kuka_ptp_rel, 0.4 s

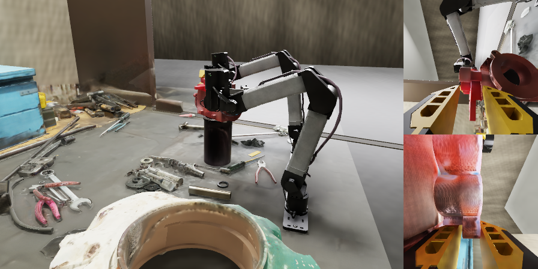R joints -7 100 80 12 -85 -98, 422 -111 338, 19 98 0, 0 0 100, 24. L joints -8 78 55 22 83 88, 283 23 329, -1 -100 -1, -7 1 -100, 36. Camera 37 1084 563, 29 -89 -35, -95 -31 0

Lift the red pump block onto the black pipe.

R: GRIP(0.0)
L: PTP_REL {A1 -0.05, A2 0.22, A3 -0.90, A4 4.77, A5 -0.03, A6 -3.02}
L: GRIP(35.6)
